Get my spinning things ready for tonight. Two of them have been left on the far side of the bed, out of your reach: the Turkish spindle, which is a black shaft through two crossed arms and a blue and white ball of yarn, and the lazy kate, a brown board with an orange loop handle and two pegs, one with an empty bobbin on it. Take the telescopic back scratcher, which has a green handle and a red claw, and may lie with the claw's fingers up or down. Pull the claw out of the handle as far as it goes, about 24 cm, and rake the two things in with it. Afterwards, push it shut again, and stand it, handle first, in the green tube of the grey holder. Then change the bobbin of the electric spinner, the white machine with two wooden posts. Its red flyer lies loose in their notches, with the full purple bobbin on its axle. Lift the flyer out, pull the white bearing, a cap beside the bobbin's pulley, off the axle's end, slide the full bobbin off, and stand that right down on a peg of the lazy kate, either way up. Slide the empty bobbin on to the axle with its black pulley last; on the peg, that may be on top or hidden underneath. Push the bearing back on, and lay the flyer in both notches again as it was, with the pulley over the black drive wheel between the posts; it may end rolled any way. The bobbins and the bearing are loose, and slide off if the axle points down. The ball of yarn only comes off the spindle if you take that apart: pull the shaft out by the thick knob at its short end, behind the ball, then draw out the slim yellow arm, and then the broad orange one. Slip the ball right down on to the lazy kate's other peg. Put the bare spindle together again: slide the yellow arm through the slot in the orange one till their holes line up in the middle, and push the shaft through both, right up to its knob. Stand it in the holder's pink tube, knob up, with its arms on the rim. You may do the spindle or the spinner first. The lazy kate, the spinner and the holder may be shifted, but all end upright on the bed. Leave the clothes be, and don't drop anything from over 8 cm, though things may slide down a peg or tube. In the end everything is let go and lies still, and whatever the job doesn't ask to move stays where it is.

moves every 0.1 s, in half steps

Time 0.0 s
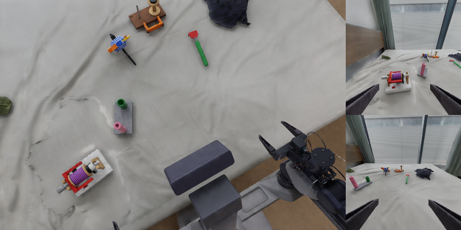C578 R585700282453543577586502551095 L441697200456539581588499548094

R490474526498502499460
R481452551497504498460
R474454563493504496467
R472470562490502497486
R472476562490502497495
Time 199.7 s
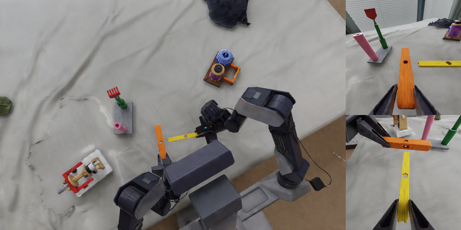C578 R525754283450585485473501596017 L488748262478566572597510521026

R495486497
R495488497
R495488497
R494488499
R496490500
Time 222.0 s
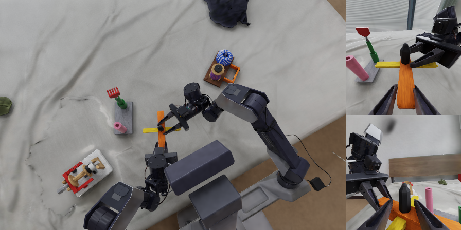C578 R486724284417506445445508583040 L488730273499563578600494506026

R498492499 L497508496
R497492501 L499504497
R499496502
R500498500
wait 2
R524498515
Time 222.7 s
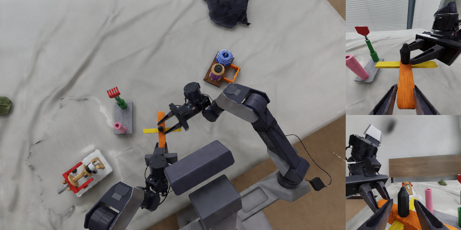C578 R487723284417505444445507583040 L488731272499563577600494506026

R549496532
R549496539
R543500551509506496520
R540502561516506493520
R528498557511506492511
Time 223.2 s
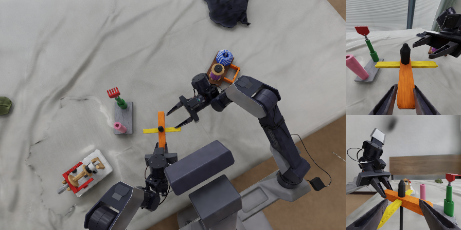C578 R497724294417511446446504584059 L488731272499563577600494506026

R493500553519510490500
R464510549530510487500
R450510545531510485500 L483476502500494500490
R448510540530510487500 L465452506499488502490
R464508524521504491500 L467448509504488500490
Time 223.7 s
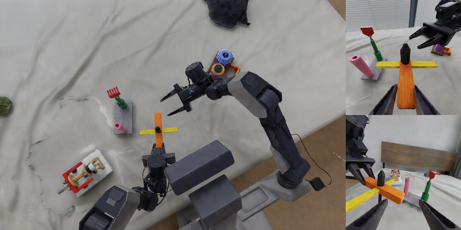C578 R489724306414531459454488588059 L484727272495565576599496510026

R470514518515504490500 L467438514507488499490
R467518523518506487500 L461438508503486502490
R464516524522506489500 L456430510504484500490
R463514525522506489500 L454426513507484499490
R462516527520506488500 L449430513506484501490
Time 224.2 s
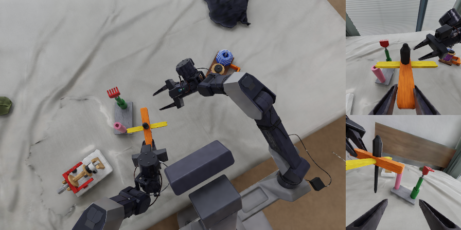C578 R481726313416546472458476588059 L475714273486564575598498521026

R463516525520506488500 L450434511504482500490
R462518523520506488500 L444436510504480500490
R462520523520504488500 L441438511506480501490
R462520523519504490500 L440442510506480501490
R471520516514504492500 L442452509506482501490
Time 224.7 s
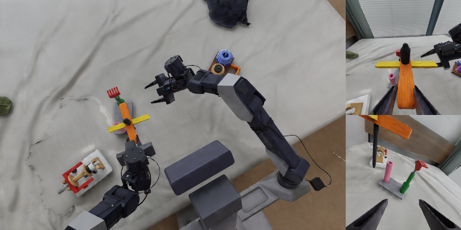C578 R472728321419557487461464585059 L462702275473562574594499535026

R480518507511502492500 L448464508503482502490
R485516506508502493500 L455474507503484502490
R488512505505502496500 L465478506503488502490
R491512504505500496500 L470482504502490501490
R495512502 L479484504503492499490
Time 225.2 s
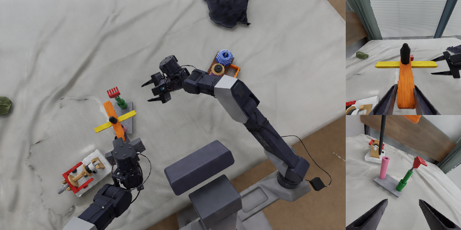C578 R469729323421560492461461583059 L453697276465561571589500545026

R497510498 L482492504503494499490
R499510497 L482498504502494501490
R499510497 L484502505502494501490
R499508497 L486504504
R499506497 L486504504503494499490
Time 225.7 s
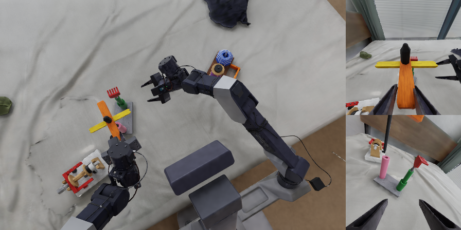C578 R469730323421561492461461583059 L449697277462560570587500549026

L487504502
L494502503
hold
hold
hold
hold
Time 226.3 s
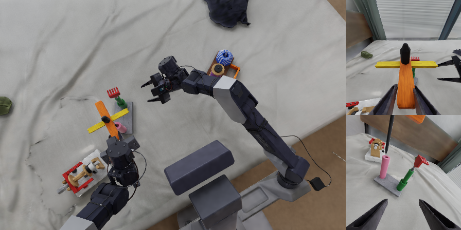C578 R469730323421561492460461583059 L448698277460560569587499550026

L500504504499500502490
L499510506496500503490
L501514507495500504490
L500512509495500504490
L500504504
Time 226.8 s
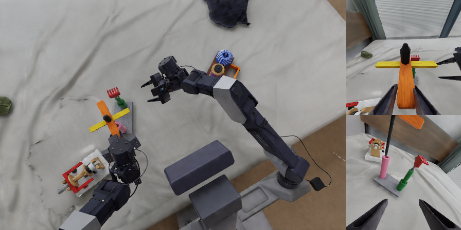C578 R469730323421561492460461583059 L448700278460561568587502549026

L499500502
hold
hold
L499496502
L499496502
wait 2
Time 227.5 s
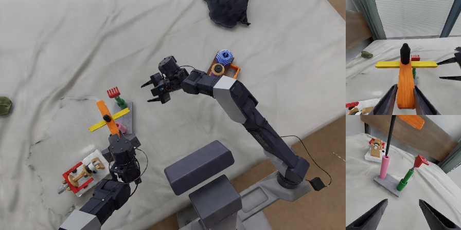C578 R469730323421561492460461583059 L448700278459561568587503550026

hold
L499502502
L496504503
L499504502
hold
L499508502
L499514502
L500520500
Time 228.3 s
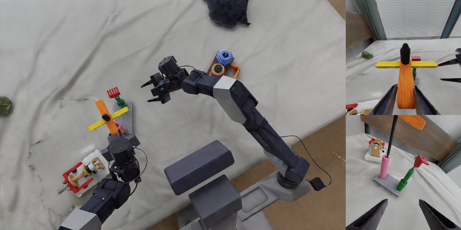C578 R469730323421561492460461583059 L447701279459560568586502550026

L501522498
L501518498
L501516498
L500516500
L501514498
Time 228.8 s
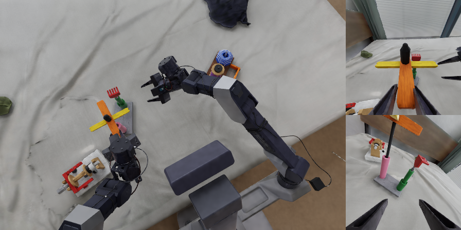C578 R469730323421561492460461583059 L447704279459560568586502550026

L499510497
L501506498
L500504500
hold
L501504498
hold
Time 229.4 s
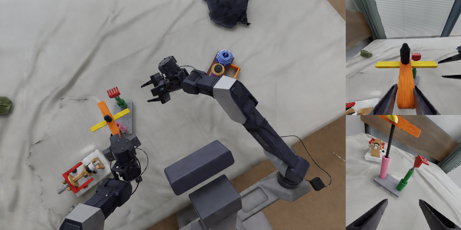C578 R469730323421561492460461583059 L447705279459561568587503550026

hold
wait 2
L500526500
L499552502
L498576499
L499578497
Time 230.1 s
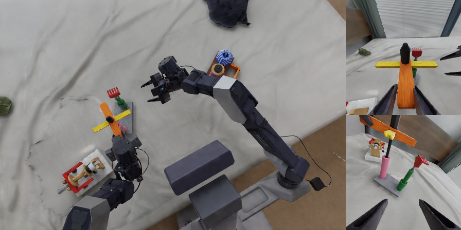C578 R469730323421561492460461583059 L447714280459560569587502550026

L499552497
L501544498
L499538502
L500540500
L499538497
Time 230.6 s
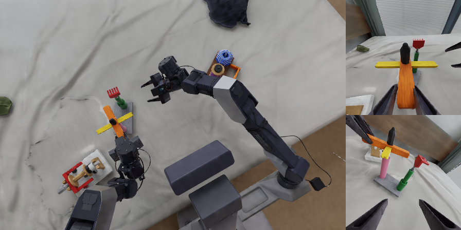C578 R469730323421561492460461583059 L447724279459561568587502550026

L501530498
L500522500
L500518500
L500518500
L500516500
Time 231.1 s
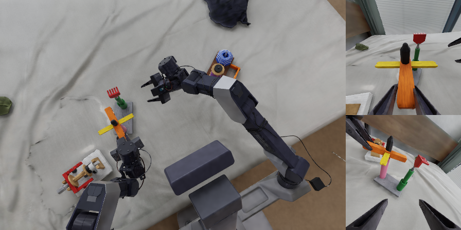C578 R469730323421561492460461583059 L447729280459561568586502550026

L500516500
L500514500
L500510500
L500504500
hold
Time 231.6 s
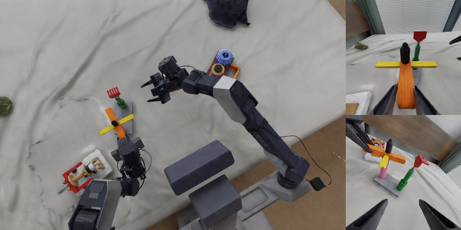C578 R469730323421561492460461583059 L447731279459561568586503550026

hold
L500500500500500500527
L500500500500500500527
L500500500500500500521
hold
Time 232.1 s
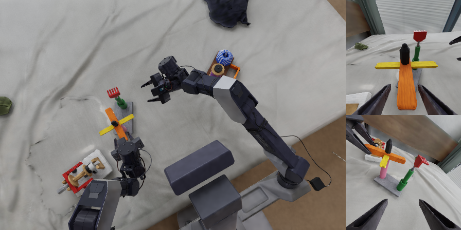C578 R469730323421561492460461583059 L447731280459561568586502550050

hold
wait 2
L508488486
L517476473
L524466465
L527462464
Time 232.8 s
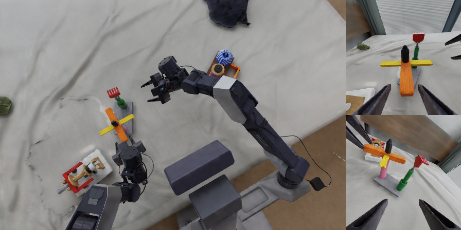C578 R469730323421561492460461583059 L450727275458561568586503550050

L524466465
L522468469
L512480482
L506490494
hold
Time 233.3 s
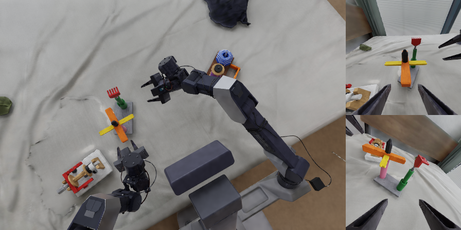C578 R469730323421561492460461583059 L452722270459560568587502550050

hold
hold
hold
hold
hold
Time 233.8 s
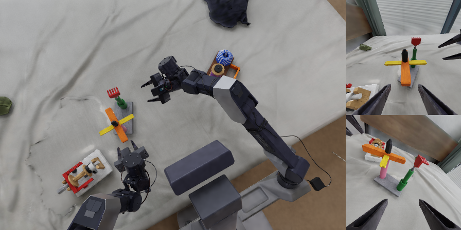C578 R469730323421561492460461583059 L453722270459560568586502550050

hold
hold
hold
hold
hold
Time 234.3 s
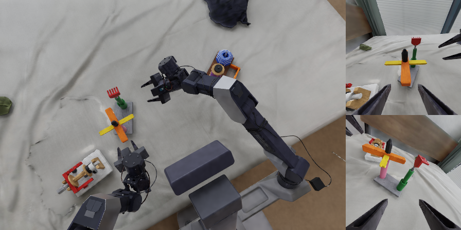C578 R469730323421561492460461583059 L453722270459560568586502550050

hold
hold
hold
hold
hold
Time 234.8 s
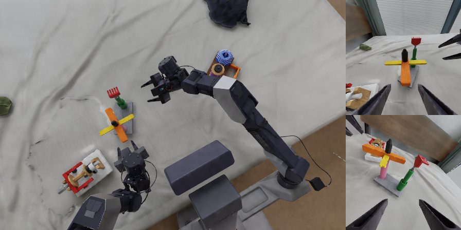C578 R469730323421561492460461583059 L453722270459560568586502550050

done
